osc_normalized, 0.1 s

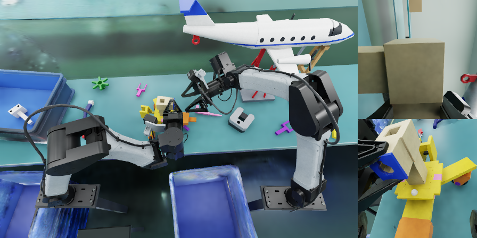R 327 -25 124, -28 89 -37, 93 14 -35, 97. L 293 30 151, 100 8 1, 0 -2 100, 34. Camera -85 -3 714, 49 1 -87, 1 -100 -1

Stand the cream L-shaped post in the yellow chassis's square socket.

[0.021, -0.053, -0.035, -0.055, -0.046, -0.038, -0.18, -0.004, -0.005, 0.026, -0.018, -0.013, -0.008, 0.55]
